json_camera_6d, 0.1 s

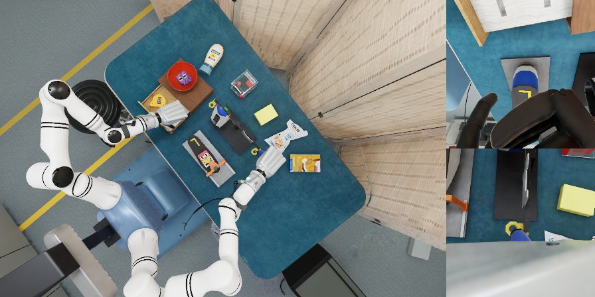R 167 25 1013, -28 -34 90, 72 -69 -4, 21, tips -30 86 132, -35 121 133, -30 80 72, -46 83 66, -64 89 60. L -194 -114 1086, 22 49 84, 84 -54 9, 57, tips 35 66 138, 39 137 135, 32 81 71, 49 85 65, 65 90 57. Camera 1235, -1 -4 -100
{"right": {"position": [0.167, 0.025, 1.013], "rotation": [-0.637, -0.637, -0.435, 0.720, -0.693, -0.040], "gripper": 0.021, "thumb": [-0.030, 0.086, 0.132], "index": [-0.035, 0.121, 0.133], "middle": [-0.030, 0.080, 0.072], "ring": [-0.046, 0.083, 0.066], "little": [-0.064, 0.089, 0.060]}, "left": {"position": [-0.194, -0.114, 1.086], "rotation": [-0.497, -0.688, 0.529, 0.840, -0.536, 0.091], "gripper": 0.057, "thumb": [0.035, 0.066, 0.138], "index": [0.039, 0.137, 0.135], "middle": [0.032, 0.081, 0.071], "ring": [0.049, 0.085, 0.065], "little": [0.065, 0.090, 0.057]}}

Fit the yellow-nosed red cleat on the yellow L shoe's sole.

{"right": {"position": [0.163, 0.023, 1.012], "rotation": [-0.665, -0.644, -0.377, 0.711, -0.700, -0.058], "gripper": 0.000, "thumb": [-0.030, 0.085, 0.132], "index": [-0.035, 0.121, 0.133], "middle": [-0.029, 0.080, 0.072], "ring": [-0.046, 0.083, 0.066], "little": [-0.064, 0.089, 0.060]}, "left": {"position": [-0.194, -0.114, 1.086], "rotation": [-0.496, -0.689, 0.528, 0.840, -0.535, 0.091], "gripper": 0.064, "thumb": [0.035, 0.066, 0.137], "index": [0.039, 0.137, 0.135], "middle": [0.032, 0.081, 0.071], "ring": [0.049, 0.085, 0.065], "little": [0.065, 0.090, 0.057]}}
